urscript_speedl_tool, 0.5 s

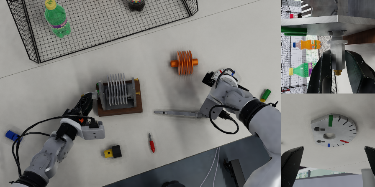R 238 872 320, 27 86 43, -86 0 52, 81. L -137 855 270, 41 27 87, -1 96 -29, 18. Camera 917, 0 95 31, 100 0 0

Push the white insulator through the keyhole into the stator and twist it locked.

speedl(in_tool([0.000, 0.000, 0.000, 0.00, 0.00, 0.00]), a=5) # right
rq_move(0) # right
speedl(in_tool([-0.006, 0.000, -0.002, 0.00, 0.00, 0.00]), a=5) # left
rq_move(255) # left
